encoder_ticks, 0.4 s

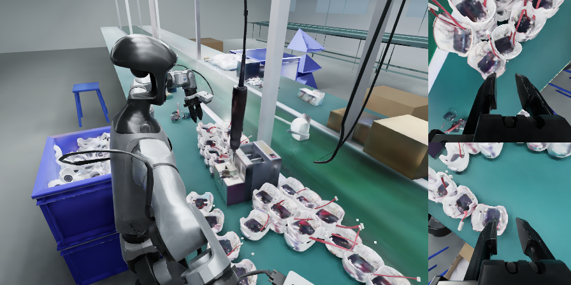R joints 1 -93 58 44 95 -29 71, 154 -406 74, 49 41 -77, 53 -84 -10, 31. L joints -93 99 -86 20 -31 25 -81, 257 338 151, 14 -25 -96, -80 -59 3, 31. Camera -50 -572 583, 34 80 -50, 92 -39 0
2062,985,2712,2552,3124,1719,2859,31,990,3178,1070,2274,1697,2333,1132,31

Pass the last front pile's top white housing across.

2046,961,2712,2491,3097,1723,2840,32,1048,3186,1057,2285,1623,2239,1193,32
